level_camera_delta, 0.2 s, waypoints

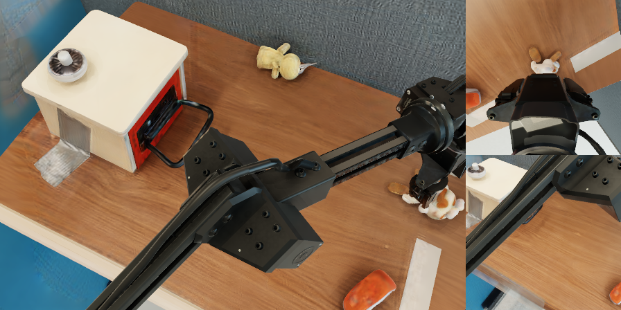R 239 570 327, 6 100 4, 77 -7 63, 55. Camera 629, 0 84 54, 100 0 0

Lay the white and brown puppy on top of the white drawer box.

R507518497499500501501
